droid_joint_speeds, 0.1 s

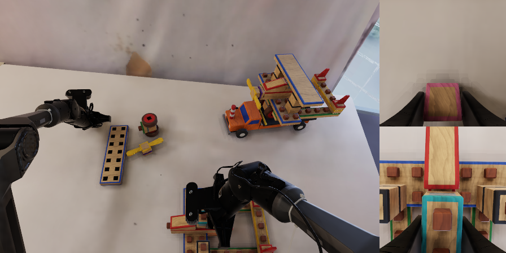R joints 42 94 -56 18 51 -69, 207 -59 103, -4 25 -97, 99 14 0, 31. L joints 10 128 -83 -6 20 6, 517 384 23, 50 8 -86, 15 -99 -1, 35. Camera 2 -36 733, 60 8 -79, 13 -99 0

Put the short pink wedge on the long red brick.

[0.00, 0.02, 0.04, 0.01, -0.04, -0.02, 1.00, 0.00, 0.00, 0.01, 0.00, 0.00, 0.00, 1.00]
